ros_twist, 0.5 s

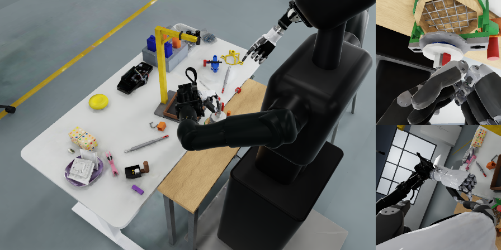R 340 -203 282, 22 97 -4, 37 -13 -92, 76, tips -14 98 193, -13 194 199, -26 128 150, -48 134 143, -69 139 137. L 319 5 131, -73 -33 -60, 51 -85 -15, 11, tips 57 139 190, 60 173 199, 60 135 146, 80 139 136, 101 145 128. Camera -145 775 1143, 40 -48 -78, -77 -64 0

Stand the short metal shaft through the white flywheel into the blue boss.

right_twist: {linear: {x: 0.000, y: 0.000, z: 0.000}, angular: {x: 0.00, y: 0.00, z: 0.00}}
right_gripper: {position: 0.078}
right_thumb: {thumb_x: 0.000, thumb_y: 0.000, thumb_z: 0.000}
right_index: {index_x: 0.000, index_y: 0.000, index_z: 0.000}
right_middle: {middle_x: 0.000, middle_y: 0.000, middle_z: 0.000}
right_ring: {ring_x: 0.000, ring_y: 0.000, ring_z: 0.000}
right_little: {little_x: 0.000, little_y: 0.000, little_z: 0.000}
left_twist: {linear: {x: -0.001, y: 0.000, z: 0.001}, angular: {x: 0.00, y: 0.01, z: -0.22}}
left_gripper: {position: 0.000}
left_thumb: {thumb_x: 0.000, thumb_y: 0.000, thumb_z: 0.000}
left_index: {index_x: 0.000, index_y: 0.000, index_z: 0.000}
left_middle: {middle_x: 0.000, middle_y: 0.000, middle_z: 0.000}
left_ring: {ring_x: 0.000, ring_y: 0.000, ring_z: 0.000}
left_little: {little_x: 0.000, little_y: 0.000, little_z: 0.000}
